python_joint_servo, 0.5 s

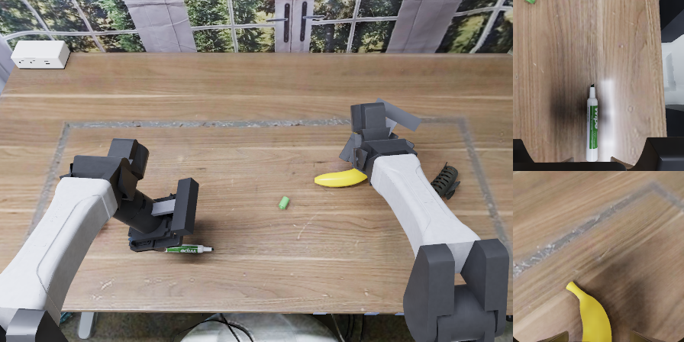R joints 3 138 115 -31 27 33, 575 -273 43, 54 -42 -72, -63 -78 -1, 69. L joints -6 122 103 -70 24 87, 407 178 72, -4 -40 -91, -100 6 1, 42. Camera 151 -4 765, 50 -1 -87, -4 -100 -1
right.servo_j([0.055, 2.411, 1.999, -0.539, 0.472, 0.583])
right.gripper.move(0.069)
left.servo_j([-0.105, 2.135, 1.790, -1.219, 0.416, 1.523])
left.gripper.move(0.042)

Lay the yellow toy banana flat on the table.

right.servo_j([0.054, 2.464, 2.001, -0.511, 0.449, 0.567])
right.gripper.move(0.070)
